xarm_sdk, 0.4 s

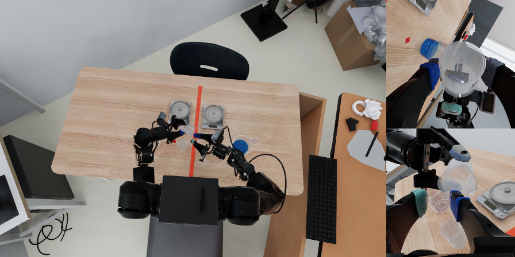R 261 -12 181, 43 90 -5, 84 -42 -35, 23. L 311 34 171, 37 -85 -38, 46 -19 87, 44. Camera -7 -4 1182, 30 0 -96, 5 -100 1
right.set_servo_cartesian([260.9, -11.5, 181.3, -98.3, -69.4, -17.5])
right.set_gripper_position(204)
left.set_servo_cartesian([310.7, 34.2, 170.9, 113.7, 18.4, 31.7])
left.set_gripper_position(396)

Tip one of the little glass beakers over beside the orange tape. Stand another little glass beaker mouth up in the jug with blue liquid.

right.set_servo_cartesian([267.5, 5.0, 178.1, -98.0, -69.1, -17.5])
right.set_gripper_position(196)
left.set_servo_cartesian([310.6, 34.2, 170.9, 113.7, 18.4, 31.6])
left.set_gripper_position(251)
